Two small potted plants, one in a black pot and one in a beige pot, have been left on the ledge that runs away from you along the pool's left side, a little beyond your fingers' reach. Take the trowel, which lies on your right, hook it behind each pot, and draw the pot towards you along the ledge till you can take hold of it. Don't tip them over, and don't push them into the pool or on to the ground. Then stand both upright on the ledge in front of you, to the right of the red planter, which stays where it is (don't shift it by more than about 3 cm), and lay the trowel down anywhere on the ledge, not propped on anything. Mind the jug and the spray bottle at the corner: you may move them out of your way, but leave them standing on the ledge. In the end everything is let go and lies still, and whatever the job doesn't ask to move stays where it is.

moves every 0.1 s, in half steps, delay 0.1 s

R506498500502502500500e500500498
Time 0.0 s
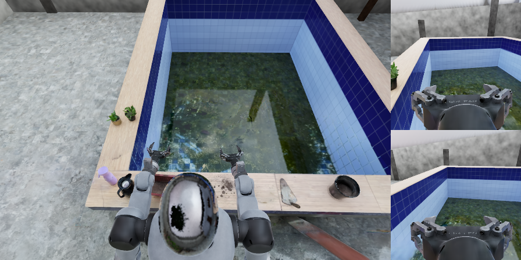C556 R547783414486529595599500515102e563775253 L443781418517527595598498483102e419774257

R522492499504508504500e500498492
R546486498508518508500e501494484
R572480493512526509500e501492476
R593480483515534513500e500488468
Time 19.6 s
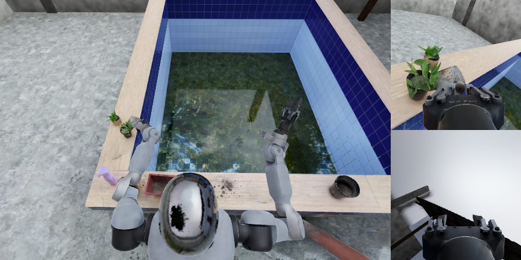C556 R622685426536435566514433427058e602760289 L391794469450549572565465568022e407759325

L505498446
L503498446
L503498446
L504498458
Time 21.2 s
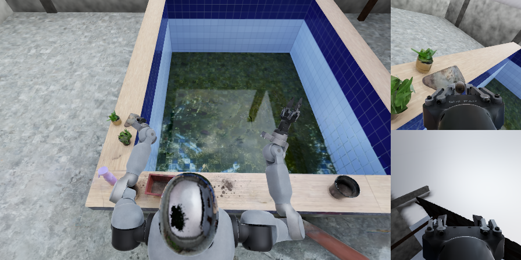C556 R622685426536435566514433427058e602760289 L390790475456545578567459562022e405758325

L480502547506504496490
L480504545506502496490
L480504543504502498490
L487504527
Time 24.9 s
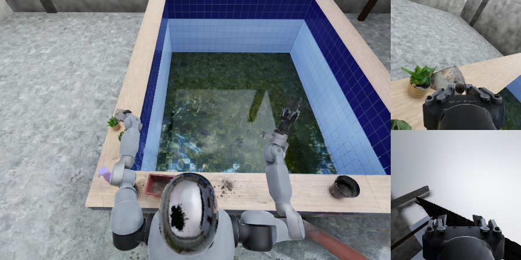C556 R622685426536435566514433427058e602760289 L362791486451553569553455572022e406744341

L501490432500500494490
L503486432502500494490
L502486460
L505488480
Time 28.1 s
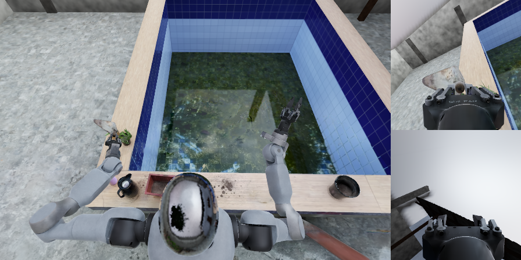C556 R622685426536435566514433427058e602760289 L365774430472533590586551508022e353712284

L503518434479510529490
L499516434477508529490
L497518436477508529490
L501522440477510527490
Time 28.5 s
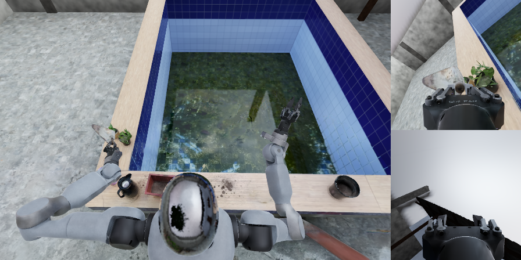C556 R622685426536435566514433427058e602760289 L364777416470540586573568494022e351696284

L500538460473510519490
L501548482471510513490
L496552496470508509490
L492552502470508507490
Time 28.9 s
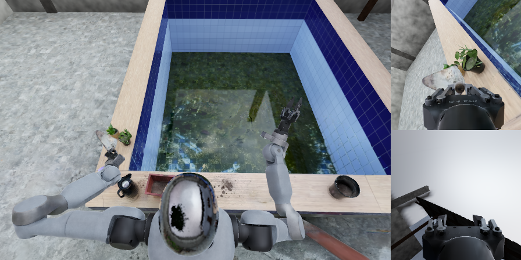C556 R622685426536435566514433427058e602760289 L365787409471554579562573473022e351692285

L490552502470506505490
L488552503470506505490
L490552502470506505490
L488556501470506507490
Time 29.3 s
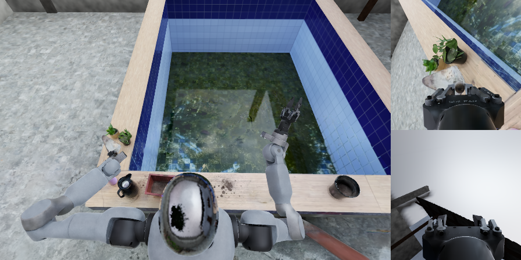C556 R622685426536435566514433427058e602760289 L366799409474570567557567452022e352703286

L484558499470510507490
L484536501476502509490e507462566
L484526503482498509490e512444580
L484522499483500511490e514440579
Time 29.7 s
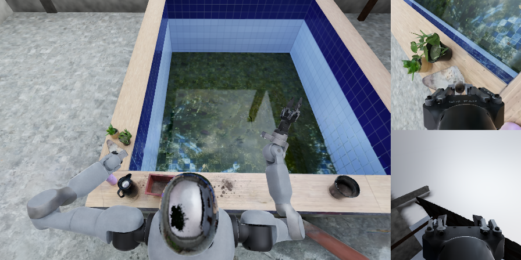C556 R622685426536435566514433427058e602760289 L367809409477579557553559439022e353702295

L478528497483500511490e515454569
L470524499486500511490e513468553
L476518501492500506490
L490518498
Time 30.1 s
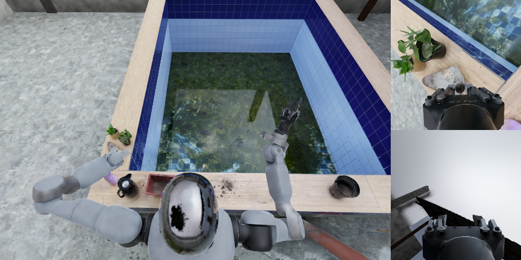C556 R622685426536435566514433427058e602760289 L365814408474583549549555433022e355696306

L496514500498500500490
L496510498
L494510498
L496514498e507492518
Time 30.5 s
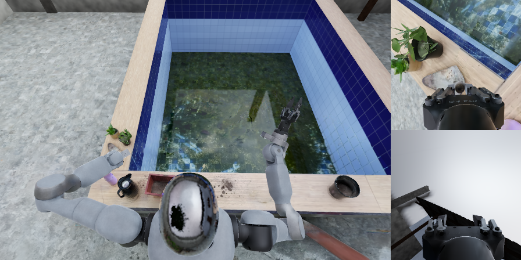C556 R622685426536435566514433427058e602760289 L365817409474584548549554432022e356696308

L496516498e507492520
L494508500
L494502502
L496500500
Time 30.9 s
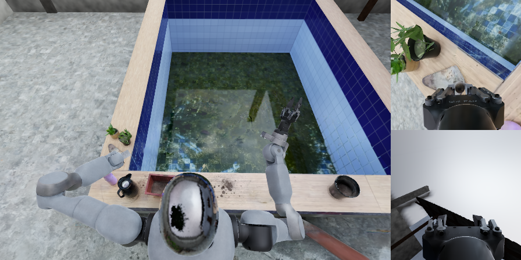C556 R622685426536435566514433427058e602760289 L365819408474584548549554432022e356695310

hold
hold
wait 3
L498500500498500500525
L498500500498500500525
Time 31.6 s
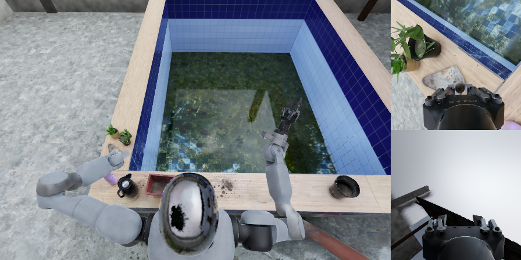C556 R622685426536435566514433427058e602760289 L365819408474584548549554432023e356695310

L498498502500500502521
L502500500500500502506
L504502498
hold
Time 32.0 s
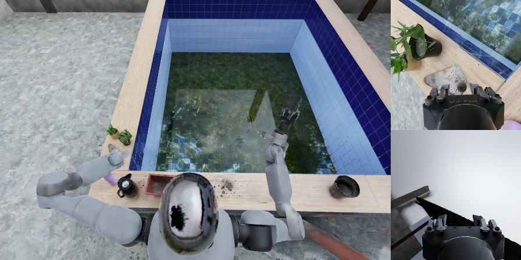C556 R622685426536435566514433427058e602760289 L364819409473584548549555432045e356695310

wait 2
L506486492
L511470483
L517444475502498498510
L525428469504498496510
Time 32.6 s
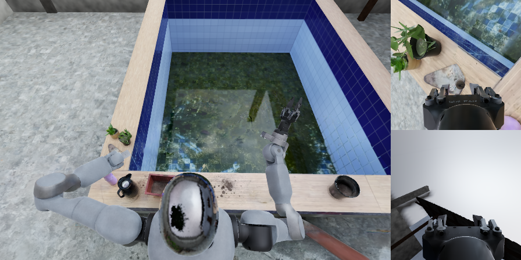C556 R622685426536435566514433427058e602760289 L365815406473584547550554432046e355693308

L519444489510492492512
L512470505513484485507
L505482522517480481509
L504484532519478479506e500494498
